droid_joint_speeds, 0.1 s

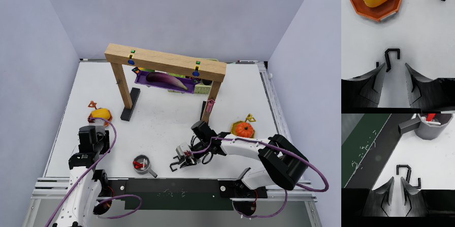R joints 45 81 30 -9 -57 -55, 94 -35 43, -39 78 -48, 90 44 -1, 14. L joints 4 30 17 -32 0 3, 190 324 47, 70 6 -71, 5 -100 -4, 39. Camera -172 21 944, 51 -1 -86, 0 -100 1

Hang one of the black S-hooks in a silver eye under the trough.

[0.10, 0.06, -0.07, 0.24, 0.04, 0.10, 0.85, 0.00, 0.18, -0.06, 0.24, -0.03, -0.04, 0.81]
